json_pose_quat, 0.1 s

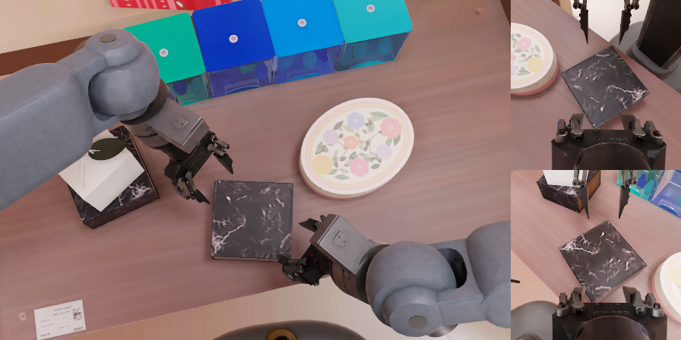R 311 -22 97, 33 34 -88, 73 -69 0, 59. L 414 83 100, -27 -31 -91, -73 68 -1, 60. Camera 203 48 958, 26 -3 -97, -12 -99 0
{"right": {"position": [0.311, -0.022, 0.097], "rotation": [0.096, -0.891, -0.384, -0.225], "gripper": 0.059}, "left": {"position": [0.414, 0.083, 0.100], "rotation": [0.191, 0.388, -0.897, 0.091], "gripper": 0.060}}

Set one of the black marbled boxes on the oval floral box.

{"right": {"position": [0.300, -0.019, 0.095], "rotation": [0.089, -0.907, -0.343, -0.225]}, "left": {"position": [0.422, 0.083, 0.098], "rotation": [0.194, 0.345, -0.915, 0.078], "gripper": 0.059}}
